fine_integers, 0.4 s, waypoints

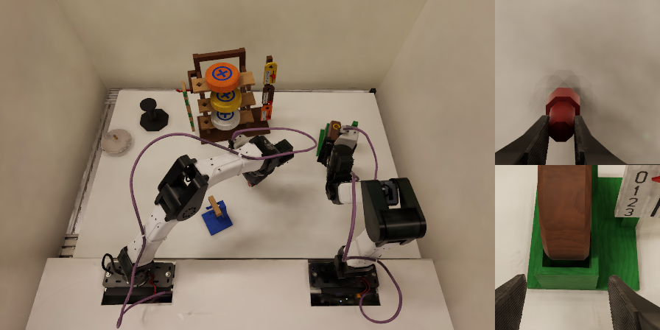R 407 -317 96, 93 -22 -30, -23 -97 -1, 50. L 311 -28 59, 41 30 -86, 65 -76 4, 15. Camera -166 -8 964, 50 -1 -86, 0 -100 1
40709,-31735,9554,24153,-2852,17742,5012,31147,-2825,5918,-27125,-10116,-7617,1536

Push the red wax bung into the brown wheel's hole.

37710,-28733,11554,25534,-3275,19305,4390,30647,-2825,9418,-28681,-10660,-6288,0
